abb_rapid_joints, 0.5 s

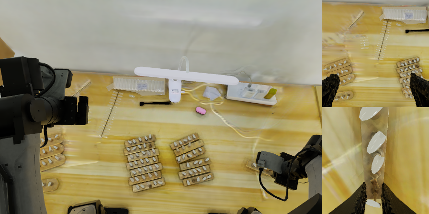R joints -40 84 45 -51 0 -110, 169 -368 32, 0 1 -100, 94 -35 0, 21. L joints 13 78 98 -85 6 11, 273 281 292, 43 0 -90, 2 -100 0, 94. Camera 52 34 854, 39 1 -92, 5 -100 1
T_ROB_R: MoveAbsJ [-39.6,83.5,44.8,-51.3,-0.5,-109.9], vmax, fine, tool0;
T_ROB_R: g_MoveTo 20.6;
T_ROB_L: MoveAbsJ [13.1,78.0,98.2,-85.1,5.6,10.8], vmax, fine, tool0;
T_ROB_L: g_MoveTo 94.0;

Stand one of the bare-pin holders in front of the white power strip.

T_ROB_R: MoveAbsJ [-39.5,85.6,42.7,-47.5,-0.2,-110.3], vmax, fine, tool0;
T_ROB_R: g_MoveTo 10.5;
